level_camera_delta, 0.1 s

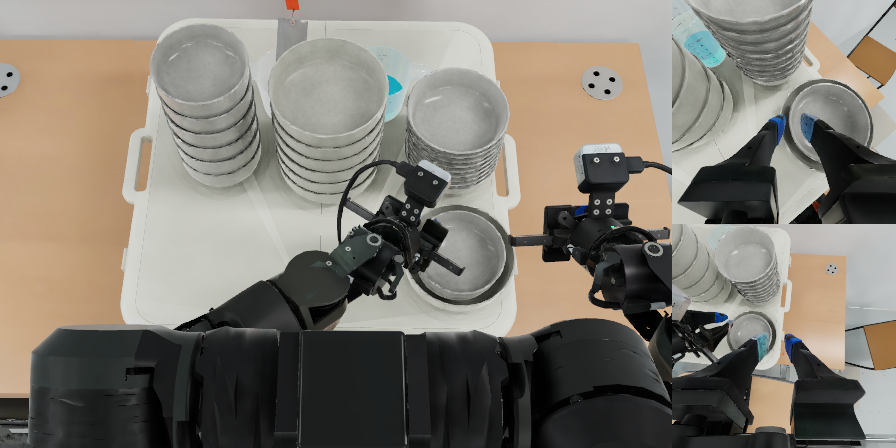R 263 772 369, -6 74 66, 100 2 7, 19. L 123 892 416, 43 70 57, 81 -3 -58, 19. Camera 981, 1 91 42, 100 -1 0

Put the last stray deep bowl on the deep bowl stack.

R500500500500500500501 L500502499500500501501
